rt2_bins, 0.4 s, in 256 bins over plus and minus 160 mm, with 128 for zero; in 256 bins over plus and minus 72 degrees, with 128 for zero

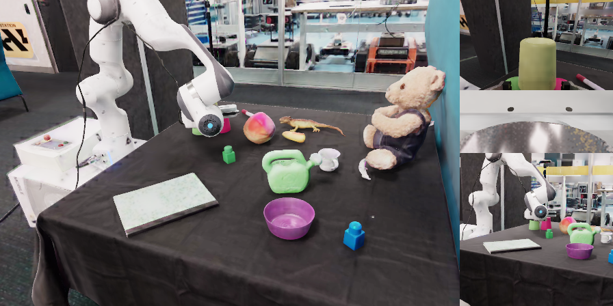R 388 104 106, -52 84 -18, 85 53 2, 79. Camera 1005 -912 538, -42 78 -46, 90 44 -7

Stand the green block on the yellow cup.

0 150 100 128 111 117 137 0
